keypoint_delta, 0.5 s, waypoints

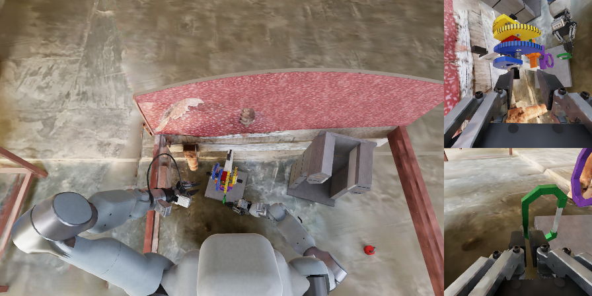R 18 1431 296, -89 39 23, 24 -3 97, 7. L -102 1084 297, 66 65 38, -22 66 -72, 31. Camera 1549, 0 91 40, 100 0 0

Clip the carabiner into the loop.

R487498506497492507494493493 L500500500499503497501497503
